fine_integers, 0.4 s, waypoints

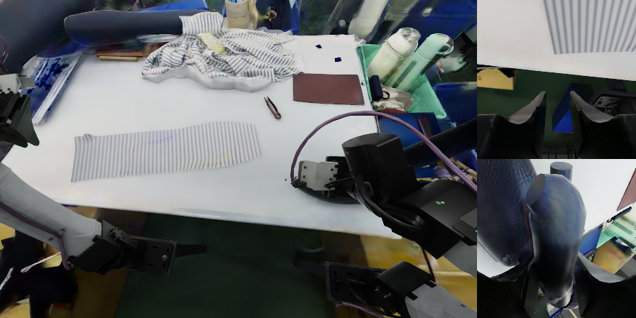R 252 -237 94, 59 2 -81, 81 3 59, 36. L 233 588 154, -1 -1 -100, 21 -98 1, 27. Camera 52 -1 548, 41 10 -91, 12 -99 -5
25192,-23674,9422,18298,18973,6101,3613,23257,58755,15353,31129,3331,-100,2747

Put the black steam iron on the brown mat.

25377,-23887,12971,18407,19188,5801,0,23254,58759,15367,31138,3338,-87,2762
